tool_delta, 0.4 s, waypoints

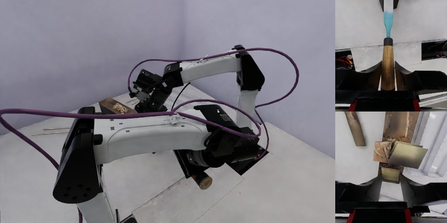R -65 502 593, -42 87 25, 50 -1 87, 48. L 63 452 344, -24 74 63, 87 -12 48, 33. Camera 633, 0 60 80, 100 0 0

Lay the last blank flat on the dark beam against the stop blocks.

R507496500503503499488 L500500500500500500489
